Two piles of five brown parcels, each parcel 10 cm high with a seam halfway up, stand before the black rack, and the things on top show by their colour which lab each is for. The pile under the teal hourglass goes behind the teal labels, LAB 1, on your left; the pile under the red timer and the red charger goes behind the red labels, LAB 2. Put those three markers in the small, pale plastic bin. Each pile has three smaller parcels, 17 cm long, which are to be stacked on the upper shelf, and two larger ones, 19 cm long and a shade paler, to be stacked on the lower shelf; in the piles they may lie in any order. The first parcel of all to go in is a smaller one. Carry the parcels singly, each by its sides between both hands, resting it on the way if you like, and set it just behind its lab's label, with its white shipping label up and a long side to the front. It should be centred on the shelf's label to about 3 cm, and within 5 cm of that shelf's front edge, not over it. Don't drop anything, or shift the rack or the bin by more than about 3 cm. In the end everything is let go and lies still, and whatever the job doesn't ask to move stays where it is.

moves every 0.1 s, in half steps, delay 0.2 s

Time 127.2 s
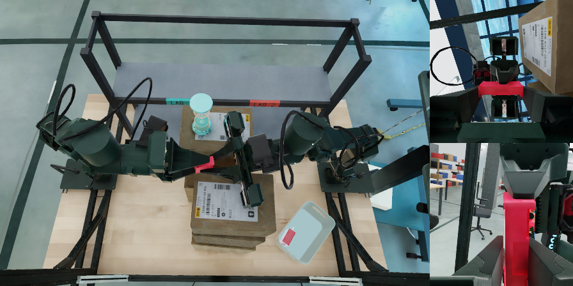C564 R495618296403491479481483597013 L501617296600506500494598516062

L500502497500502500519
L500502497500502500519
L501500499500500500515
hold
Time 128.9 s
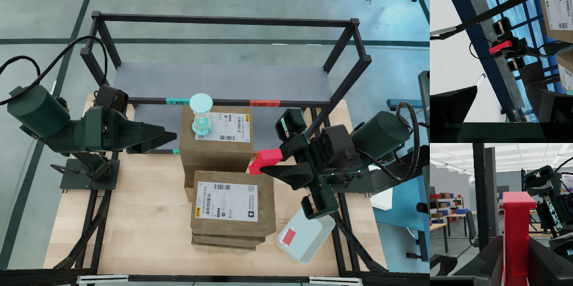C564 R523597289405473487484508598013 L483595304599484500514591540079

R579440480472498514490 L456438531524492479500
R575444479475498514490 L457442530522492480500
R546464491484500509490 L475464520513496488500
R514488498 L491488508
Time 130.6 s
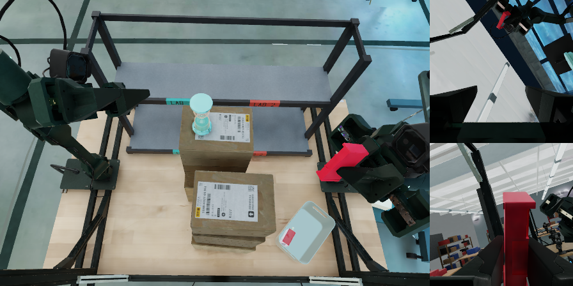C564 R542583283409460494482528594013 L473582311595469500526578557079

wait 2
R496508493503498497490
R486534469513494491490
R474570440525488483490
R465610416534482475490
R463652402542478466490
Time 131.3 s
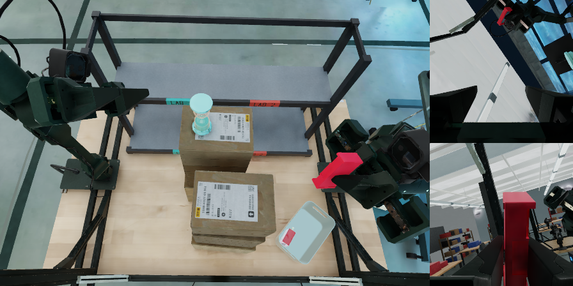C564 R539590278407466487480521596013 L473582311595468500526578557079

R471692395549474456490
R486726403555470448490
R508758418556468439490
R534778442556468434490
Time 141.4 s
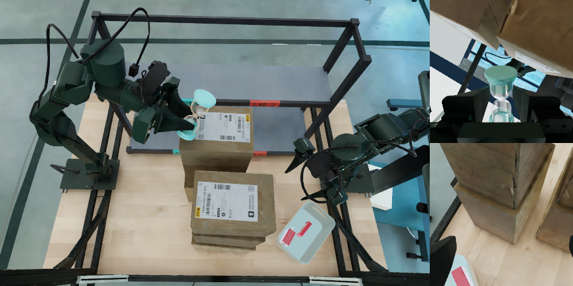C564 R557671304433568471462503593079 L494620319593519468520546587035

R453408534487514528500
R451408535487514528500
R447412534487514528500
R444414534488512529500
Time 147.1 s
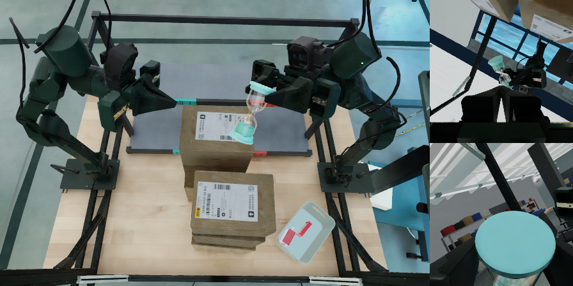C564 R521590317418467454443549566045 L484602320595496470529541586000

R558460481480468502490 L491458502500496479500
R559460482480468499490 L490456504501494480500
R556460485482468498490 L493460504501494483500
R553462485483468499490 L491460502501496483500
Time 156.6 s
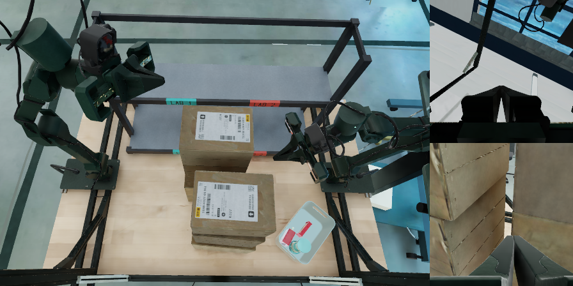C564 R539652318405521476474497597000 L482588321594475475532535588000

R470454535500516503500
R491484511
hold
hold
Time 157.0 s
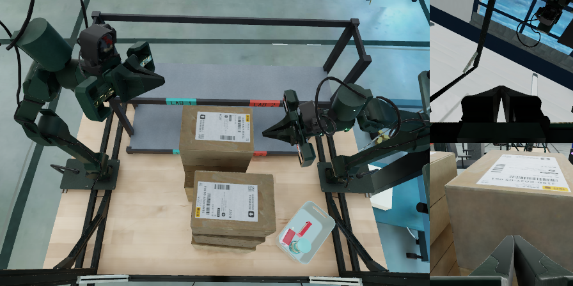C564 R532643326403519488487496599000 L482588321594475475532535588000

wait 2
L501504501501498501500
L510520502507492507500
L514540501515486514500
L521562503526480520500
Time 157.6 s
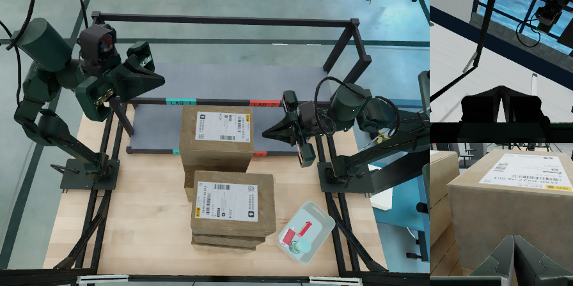C564 R532643326403519488487496599000 L482589321594476476531534589000

L524582503535476525500
L517594504546474531500
L511606503556472536500
L498608504564474539500
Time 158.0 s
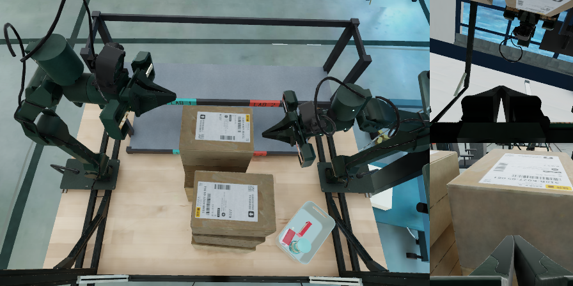C564 R532643326403519488487496599000 L486605322599498489511515598000

L487608506571478541500
L474598510577484541500
L468586512578488540500
L465570515577492536500
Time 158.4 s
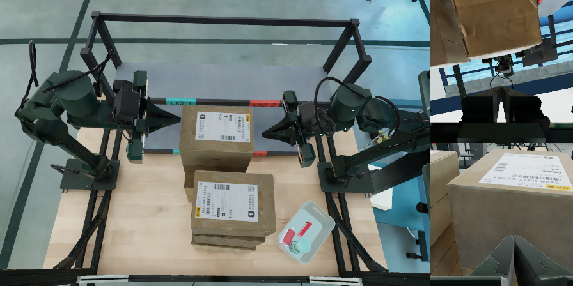C564 R532643326403519488487496599000 L484626324596526510499467595000

L467554514570496531500
L471540512558498526500
L475526511544498520500
L485514508526500511500
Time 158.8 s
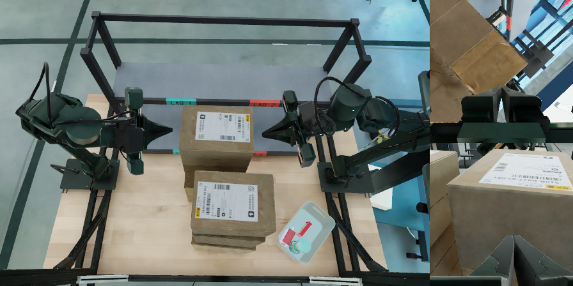C564 R532643326403519488487496599000 L478637326589536527507430571000

L493504504511500503500
hold
hold
hold
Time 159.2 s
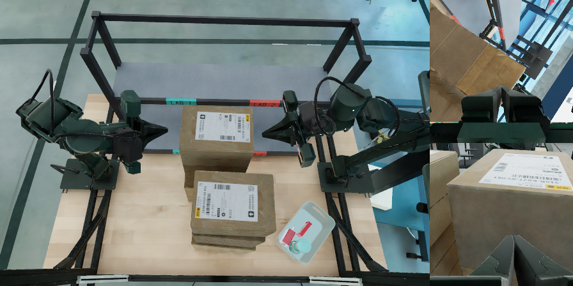C564 R532643326403519488487496599000 L475639328587537534512420559000

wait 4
R490500501 L511504501
R483500502500502500500 L523508501501500499500
R477500502500504500500 L528512502
R476498503 L528512502503500497500
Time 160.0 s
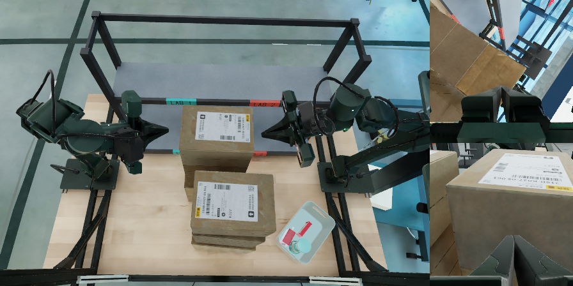C564 R531643326403519488487496599000 L477640328587536534511420559000

R476498503 L527512500
R484500501 L518508500
R484504501499502499500 L517508498
R479510500 L522510494
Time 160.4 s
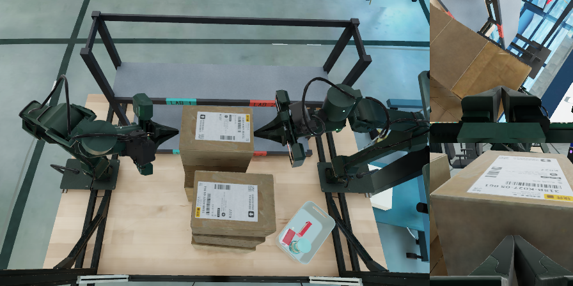C564 R527643327402519490489496599000 L482642328587535534510419558000

R473514503499502496500 L527512492503502503500
R476514503 L523512493
R484496501 L513496496
R493482501 L507482496
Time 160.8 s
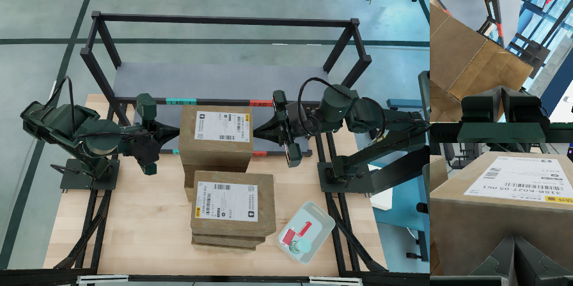C564 R525642326402519490489497599000 L483642329588534534509419558000

R481464533501504499500 L499466525499496499500
R468454563501508499500 L487456554500492494500
R464450577499510499500 L480452568500490492500
R465454574500510497500 L481452565499492490500
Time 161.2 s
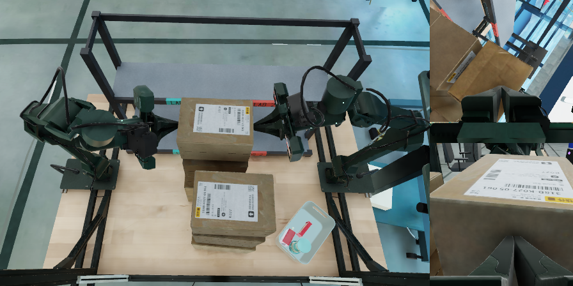C564 R523634332402518492492497600000 L481635335587532537505419558000

R475478541 L494474535500496494500
R485500513 L504494510
R490510498 L510506494
R492510500 L509508495
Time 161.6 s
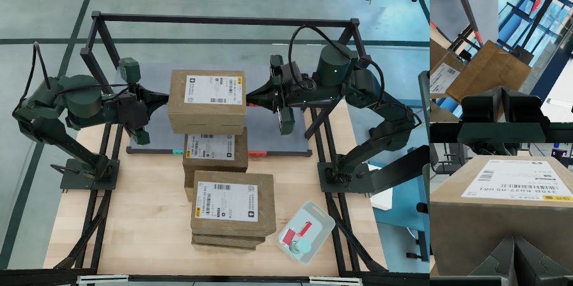C564 R520627342402518497497497600000 L478628343587527541498419558000

R492508500 L509506495
R491510502 L509506498
R494506500 L509506498
R492510500 L509506495
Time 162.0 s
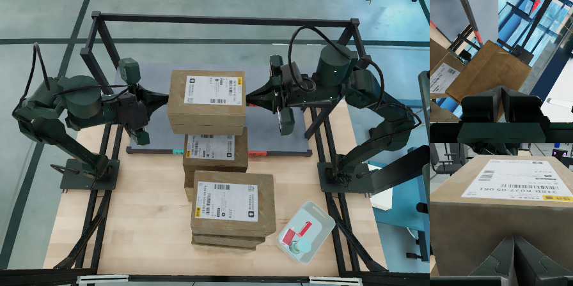C564 R520628342402518497497497600000 L478628343587527541498418558000

R492508500 L509506495
R492508500 L510506494
R492506500 L509506495
R492508500 L510504496
R489510512 L505510506
R485514522 L500512518499498501500
R483516526 L499516523
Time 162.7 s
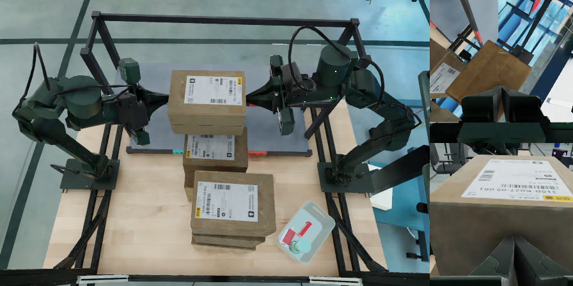C564 R520628342402519497497497600000 L478628344587527541498419558000

R484516525500500500500 L497514521500498500500
R486516523 L497514521
R486518526 L497514521500500500500
R484514525499502499500 L499514523500498500500
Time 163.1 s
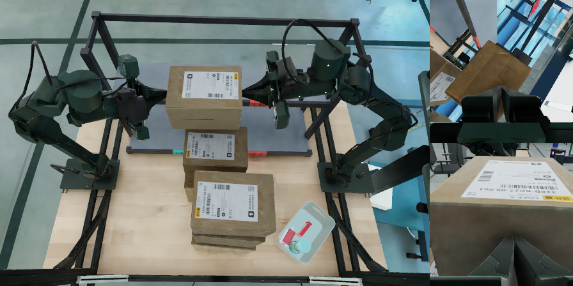C564 R518630348402518498498497600000 L476630349586527544496419558000

R484514525 L497514521
R484516525 L497514521500498500500
R484518525500500500500 L497514521
R484518525 L499514523500498500500
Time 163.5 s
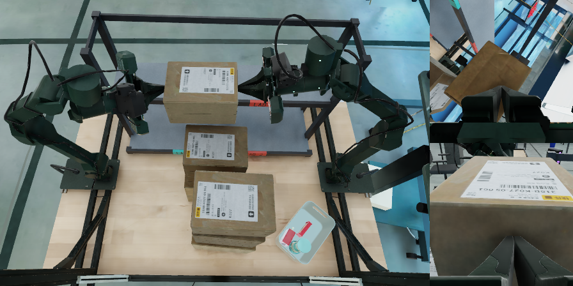C564 R516632353402518499499497600000 L474632354585526546494419558000

R484518525501502499500 L497516524
R484518525 L499516523500498500500
R483520523 L497514521
R483520523 L499516520500498500500
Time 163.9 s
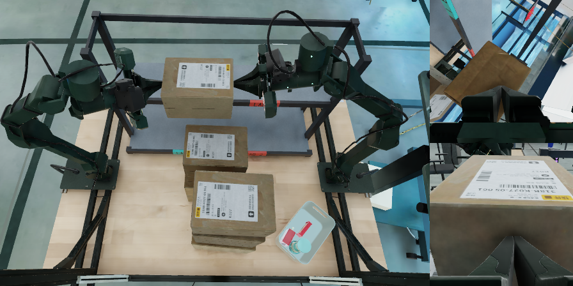C564 R514634358402518501500497600000 L471634359584525548492419558000

R482522524 L499518520
R482524522500500500500 L500518521500498500500
R482524522 L499520520500498500500
R482524524 L500520518500498500500
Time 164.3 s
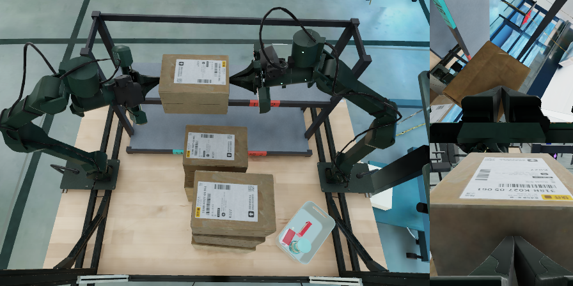C564 R511637363402519501501497600000 L469637365583524551489419557000

R482522522499500499500 L500520518499498501500
R483524523 L499518520
R487518512 L505516512
R487518512 L504516510500500500500
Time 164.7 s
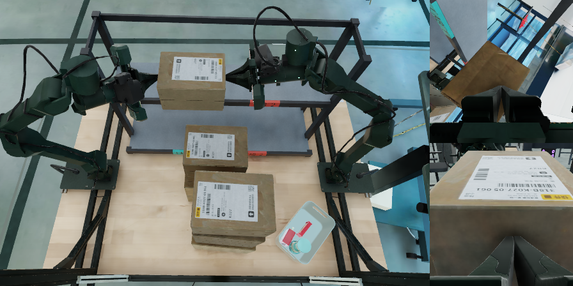C564 R509641368402519503502497600000 L467639369581524554486419557000

R482522516 L501518513
R482524522500502500500 L500522521499498501500
R483524520 L500522518499498501500
R482526519 L500524518499496501500
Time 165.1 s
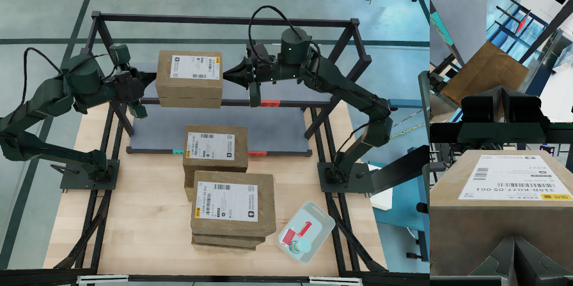C564 R508643372402519503503497600000 L465642373580523556485419556000

R483522520 L500522518
R483522520 L499522520499498501500
R483524517 L499524517500498503500
R483526517499500499500 L499524517500498503500
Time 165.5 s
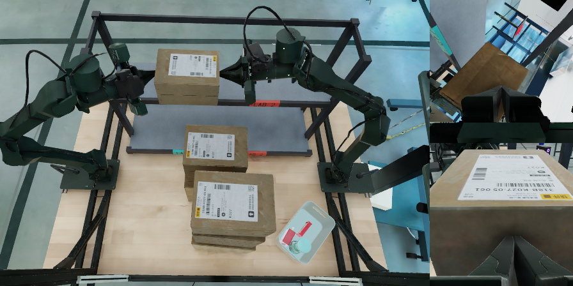C564 R506647377402519504504497600000 L463645377577523559482419555000

R483524517 L500524518499498501500
R483524517 L502522517499498501500
R483524517500500500500 L499520517500498500500
R482524519 L499522517499498501500
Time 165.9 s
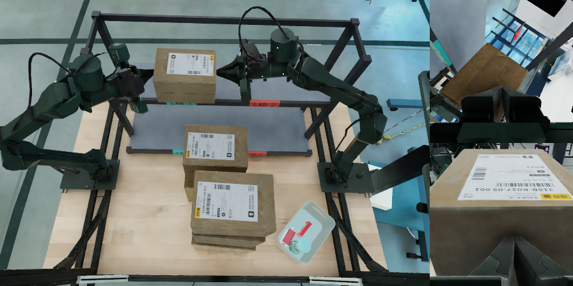C564 R504651381402519505505498600000 L461649382574524563480418554000

R483524517 L499524517499498501500
R485524516 L499522517499498501500
R482524516500500500500 L500524518500498503500
R482524516 L499522517500498503500
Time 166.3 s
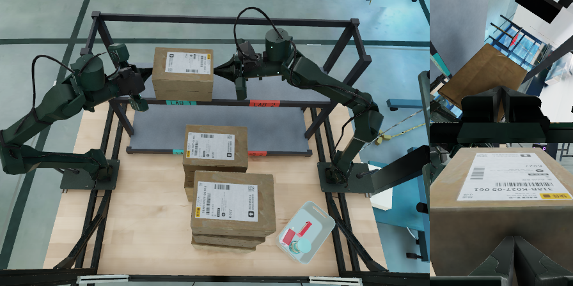C564 R502655386402519506506498600000 L459653386571524566477419553000

R482524513 L499520517499498501500
R483522517 L500522518499496501500
R484520515501500501500 L499520517499496501500
R485520516 L498520518500498503500
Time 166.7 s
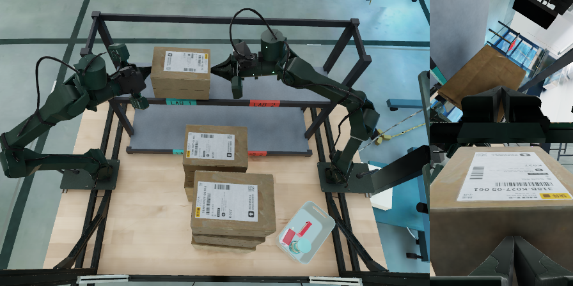C564 R500659390402519507507498600000 L457656390567525570476418552000

R484522515 L498520518500498503500
R485520516 L498520518499498501500
R484520515 L499520517499496501500
R484518515 L499520517500496500500
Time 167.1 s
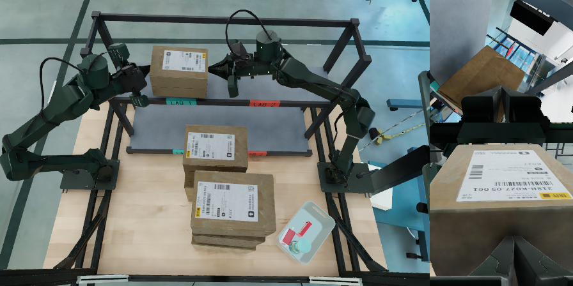C564 R497663395402519508508498600000 L454660395563525573474418551000

R482518516500500500500 L498520518501496501500
R488510508 L504514510
R493512498 L506514500
R496514493 L510520496
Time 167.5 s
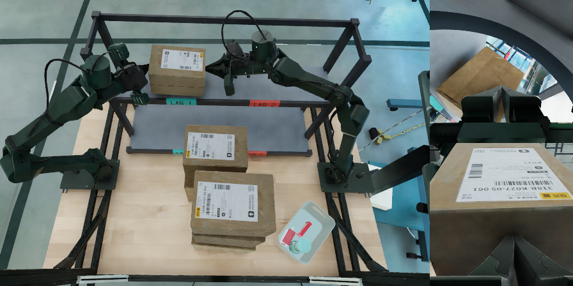C564 R495667399402519509509498600000 L452663399559525577472417549000

R495518491 L510524496
R495518491 L513524496496506501500
R500516494 L499512496497504500500
R509512498 L489498494
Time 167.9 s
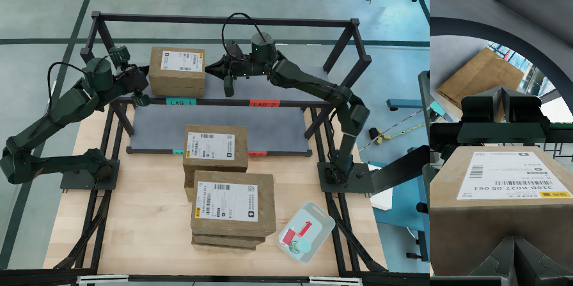C564 R496668398402518509509497600000 L452665399559525577472417548000

R513508496 L486490494501502499500
R517496498 L484484491
R523484498 L477476486
R527450468496504496500 L489456470497504500500
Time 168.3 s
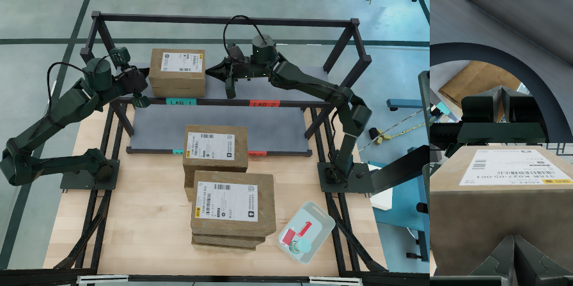C564 R497670397402519508508498600000 L452667398561527575474418551000

R528426438494508490500 L505442455493510501500
R527412422491508487500 L511432450490512501500
R530414425490508485500 L513434451489510502500
R528418427490508485500 L513436451487510504500
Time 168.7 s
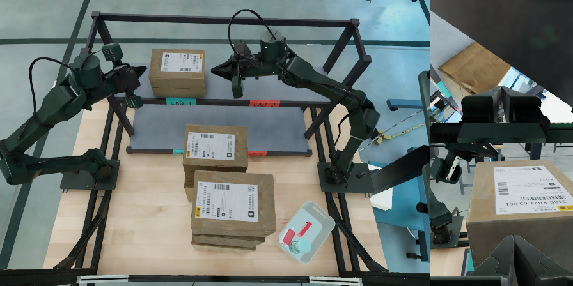C564 R502659389403524510510500599000 L451657391564529571476419554000

R528422429490510485500 L511436452489508502500
R517454458495506491500 L504462472494504502500
R506486486 L500488492
R498504504
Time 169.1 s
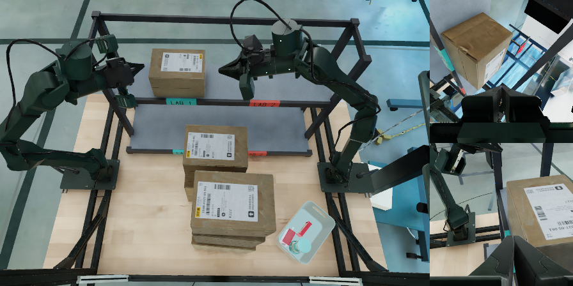C564 R508641374407534514517506598000 L453644381568535565481424562000

L503504500
hold
hold
hold
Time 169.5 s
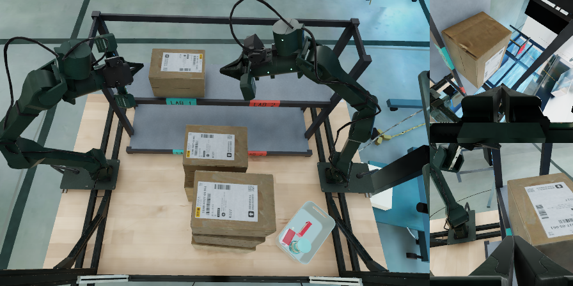C564 R507642375407535514517505598000 L453644381568536564482424562000

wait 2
R500502494
R503502479
R507504456503498500500
R512508436503496500500
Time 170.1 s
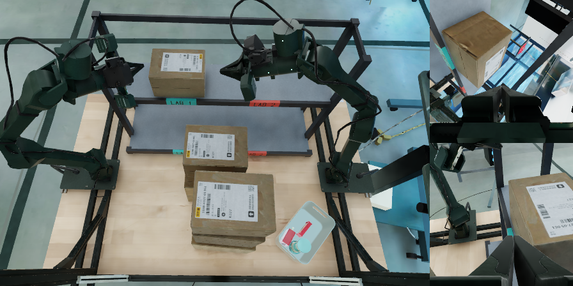C564 R508642373407535514516505599000 L453644381568536564482424562000

R520512420504496502500
R529518410505496503500
R538524407505496503500
R546532408505494503500
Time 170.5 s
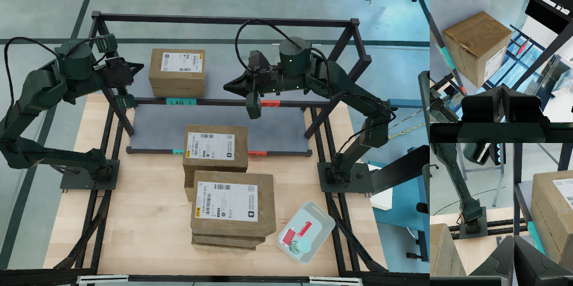C564 R511644357407533512513502599000 L453644381568536564482424562000

R553538412505494503500
R557544420505494503500
R559546428504496504500
R559546440504496504500
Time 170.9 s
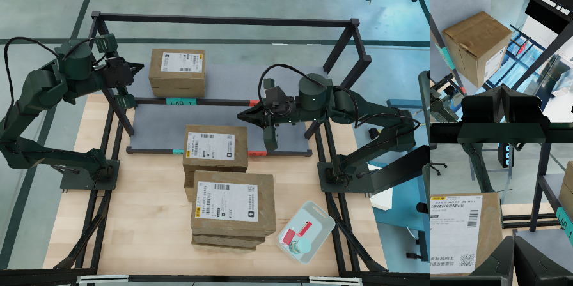C564 R520650341405531509509498600000 L453644381568536564482424562000

R552544453502496506500
R543540464
R534530475500498503500
R521518487
